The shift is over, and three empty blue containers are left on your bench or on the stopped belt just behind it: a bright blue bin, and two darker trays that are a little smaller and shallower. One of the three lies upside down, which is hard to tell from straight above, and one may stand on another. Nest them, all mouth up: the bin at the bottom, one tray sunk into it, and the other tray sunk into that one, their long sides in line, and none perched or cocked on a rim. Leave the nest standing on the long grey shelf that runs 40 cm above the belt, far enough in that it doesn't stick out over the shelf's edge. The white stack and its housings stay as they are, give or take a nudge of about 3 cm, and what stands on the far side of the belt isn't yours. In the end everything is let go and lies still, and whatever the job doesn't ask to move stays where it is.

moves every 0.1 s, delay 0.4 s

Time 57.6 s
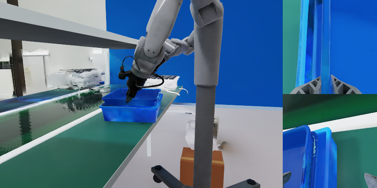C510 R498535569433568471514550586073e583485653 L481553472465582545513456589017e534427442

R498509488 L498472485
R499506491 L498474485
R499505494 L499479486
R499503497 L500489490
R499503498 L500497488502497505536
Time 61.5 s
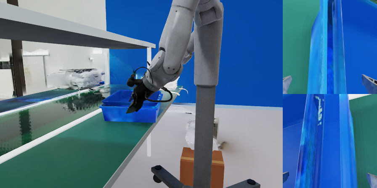C510 R495558550433569471514550586077e573500638 L482558467445568548513450586069e540439435

R500501498500499500460 L500502501500500500460
R500500499500499501460 L500501500500500500460
R500500500500500501460 L501501500500500500460
R500498498499500500460 L501500500500500500464
R500498498499500500460 L501500502500501500469
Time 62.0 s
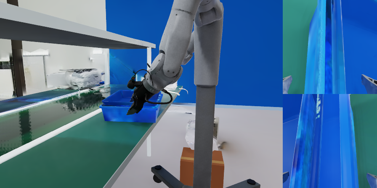C510 R495560549433569471514550586062e572501637 L482560469445568548513450586055e540441435

R500498499499500500460 L501500502500501500469
R500498499 L501500502501500500469
R500499498
R500499499
R500499499
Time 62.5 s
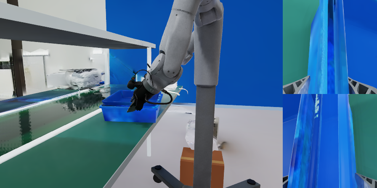C510 R495560549433569471514550586054e572501637 L482560468445568548513450586033e540438436

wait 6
R500486499 L500486501
R500473499 L500473501
R496461497 L495462500499502501490
R496458495500501502490 L492459498499503501490
R497451490500503502490 L488452494500505501490
R497446486500504501490 L485447490500505501490
R496443484500504502490 L482443489499505502490
R496442484500504502490 L482442489499505503490
R497442485500503502490 L484442490499505502490
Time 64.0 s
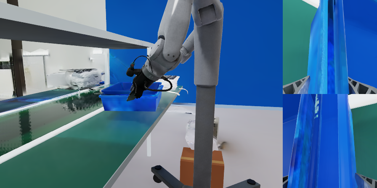C510 R496544548433569473517550585054e568498637 L481543467448569550514449585033e539425441

R497441487500502502490 L486442491499504502490
R496440489500502503490 L487441493499503502490
R496440490499502503490 L489441494499502502490
R495438493500501503490 L490440496499502503490e521477517
R492434497502500505490e471412502 L492440498500502503490e522479516
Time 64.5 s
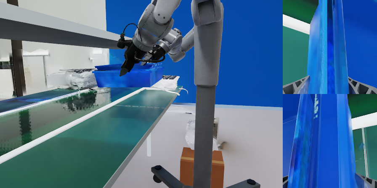C510 R495517542432570478524549584053e554490630 L475516462452569554521449583033e543408451

R491434499502500506490 L494440499
R491435500501500506490 L495440500
R493436500500500504490e500441499 L496440500
R493436500500501504490e504443499 L496439500
R489435504500501505490 L493439504
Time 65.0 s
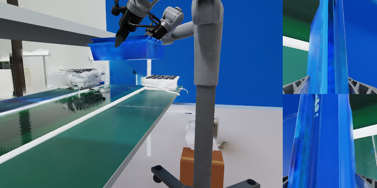C510 R496490538433571479526549583053e540462628 L473488460453569555524449583033e551396460

R487436507500501504490 L490440507
R480443516499501503490e515467509 L483446516e511494510
R474447524499501503490e518474514 L476450524e508495508
R471461529499502503490 L474464529499501503490
R471474529499502503490 L473476529
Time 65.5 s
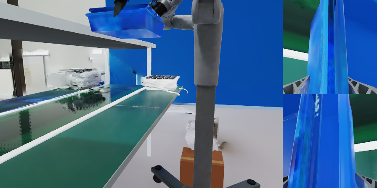C510 R495462539432570479525549584053e541439629 L472461461453569555523449583033e557390470

R473483528 L476485528
R473488528e512499514 L475489529
R472492529e512500514 L474493530
R472493531 L474495531
R472494531 L474495531
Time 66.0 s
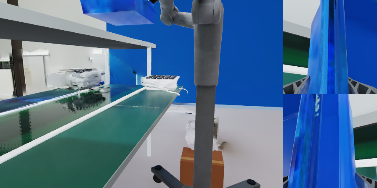C510 R483447552431569480524549584053e547433635 L460446473452569555523450583033e556387476

R472495530 L474496531
R472496530 L474497531
R473496530 L475497531
R473496531 L475496532
R473496531 L474496532
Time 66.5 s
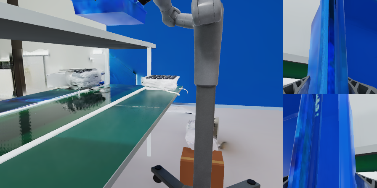C510 R471446566431569479524549584053e552435641 L448446487452568555523450583033e548387483

R473496531 L474496532
R473496530 L474497532
R473496530 L474496532e484507507
R474497530 L474496532e484508505
R474497530 L474495532
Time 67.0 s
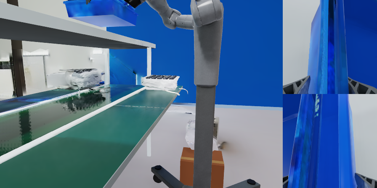C510 R459446580430569479523549584053e553438643 L436446501452569555523450583033e539389490

R474497529 L475496532
R475497530 L475495532
R475498530 L474495532e484514477
R476497528e490503490 L475494531
R485496518e491504492 L485492521503501502490
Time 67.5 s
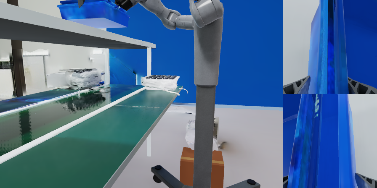C510 R446446594430568479523549584054e552439642 L424446516452569554523450584032e530394493

R488499514 L487494518503501502490
R487501515 L486495518
R487502516 L486495519
R489501513 L489495516
R493500509 L493494512
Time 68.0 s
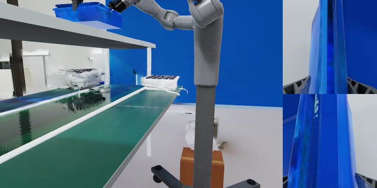C510 R437446606430568480524549584054e548440639 L415448526452570554523451584032e523400488

R497502505 L496496508
R499504503 L497498506e497506490
R499505503 L498499506e497507487
R499504503 L499498506
R499503503 L499497506
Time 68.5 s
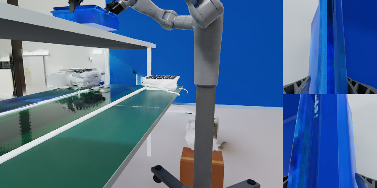C510 R433448610430568480524549584054e547440637 L410449531452569554524451584032e518405486

R500504503 L499498506
R500504503e503496503 L499498506e498506491
R500502503e503494502 L499496505e497508489
R500497503 L499493506
R500495503 L499491506
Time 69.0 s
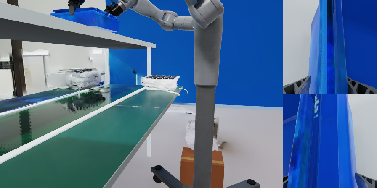C510 R432451611430568480524550584054e547442638 L410453532452569554524451584032e517408482

R500496503 L499491505
R500495503 L499491505
R500495502 L499491505
R499497502 L500493504
R500498501 L500495503
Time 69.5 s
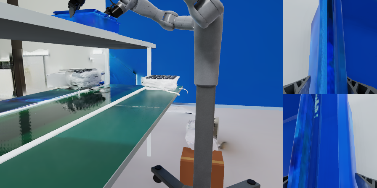C510 R432453611430569479524549584054e548441639 L410454532452569554524451584031e516409480

L501496503
L501498503
L500498502
L500499502
L501499502
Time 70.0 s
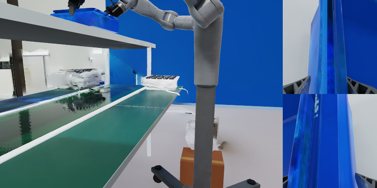C510 R432452611430568479524550583054e548441639 L410452532452568555524450583032e516409480

L501500502
L501500502
R500503500 L501502502
R500506500 L501504502
R500507499 L501506501
R500507498 L501505500
R500507498 L500505500e497508491
R500508499 L500507501e497509489
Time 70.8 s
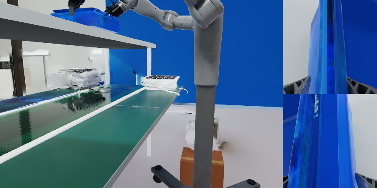C510 R432452612430568480524550583054e548441639 L409452533451568555524450583032e516409479

R500508499 L501508501
R500507499 L501506501
R500507498 L501506500
R500508498 L501507500
R500508499e502498502 L501508501e497508493
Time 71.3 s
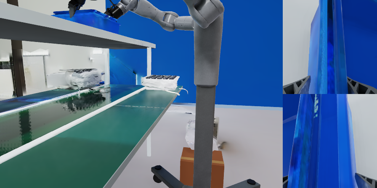C510 R432455612430568480524550583054e549442640 L409455533451568555524450583032e516411477

R500507499e502497502 L501507501e497508492
R501505500 L501506502
R500507499 L501508501
R500509499 L502510501
R500500500 L500500500500500500490
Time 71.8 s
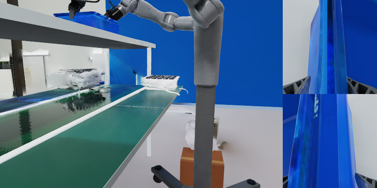C510 R432457612430568479524550583054e549443640 L409456533451568555524450583032e515413475

R500500500500500500490
hold
hold
L500502500
L500502500
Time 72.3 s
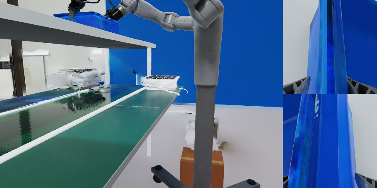C510 R432457612429568479524551583054e550442641 L409456533451567555524450583032e515414474

R500501500500500500528 L500502500500500500539
R500501500500500500528 L500501500500500500539
R500502501501500500523 L500502498499500500532
R500504503501501499505 L499506494498499500513
R501504503 L499505495
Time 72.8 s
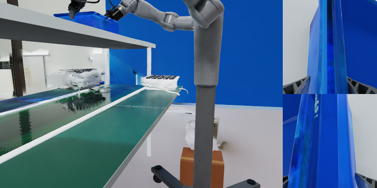C510 R432457611429567479524551582058e550442641 L409456533451567556525449582038e515413474

R500503502 L499504495
R500502501 L499502496
R500502501 L500502498
R508494503 L505494493
R516485506 L511485487
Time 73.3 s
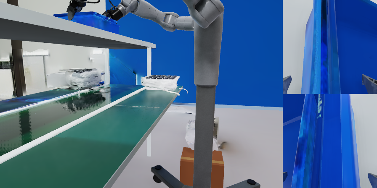C510 R432457611429567479524551583080e550442641 L409456534451567556525449582070e516413474

R521478507 L515479484
R523477507 L517480483
R526479505 L522482484
R529481503 L525484484
R532485499 L530486485
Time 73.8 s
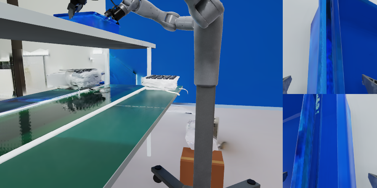C510 R438453612430568479525551583080e553441644 L413452529451567555525450583070e519412469

R534488498 L532489486
R531490498 L529490488
R531490497e517506511 L529491488
R533490496e517506511 L531492488
R530493495 L529492490
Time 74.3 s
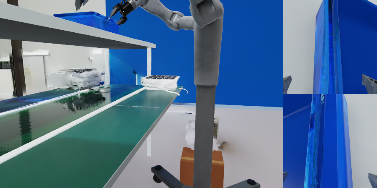C510 R453446612430568479525551583080e562440651 L426445520451567555524450583070e530409458

R519496499 L518494494
R515495499 L515495495
R516495498 L516497494
R516495498 L515496495
R513496498 L512497496e513495498
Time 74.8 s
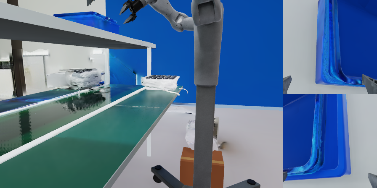C510 R467443609429568479524551583080e570441655 L439442514450567555525450583070e542411449

R510496499 L509497497e512493501
R508496499 L507498497
R507496499 L507498499
R506497499 L506499499
R506497500 L506499498e508492504
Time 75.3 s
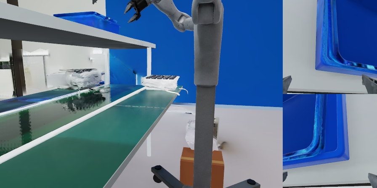C510 R473442608429568479524551583080e574441657 L445441511451567556525449583070e547411445

R506497500 L506499498e509490505
R506497499 L505499497
R504498499 L503499499
R501498500
hold
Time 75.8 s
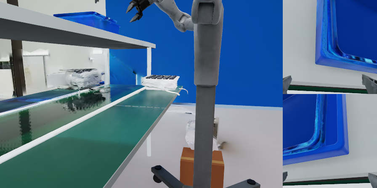C510 R476441608429568479525551583080e576441658 L448440510451567556525449582070e551410445

hold
hold
hold
hold
hold
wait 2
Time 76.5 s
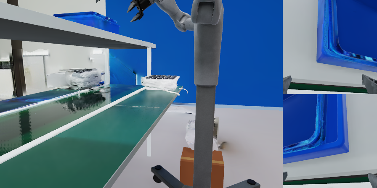C510 R477441607429567480524551583080e577441658 L449440510451567556525449583070e552409446

hold
hold
hold
hold
hold
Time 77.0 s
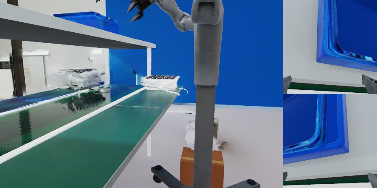C510 R477440607429567480524551583080e577441658 L449440510451567556525449583070e552409446

hold
hold
hold
hold
hold
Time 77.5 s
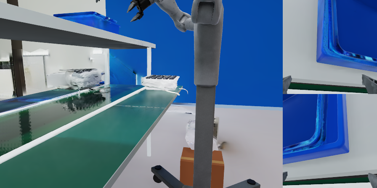C510 R477440607429567480524551583080e577441658 L449440510451567556525449583070e552409446

done
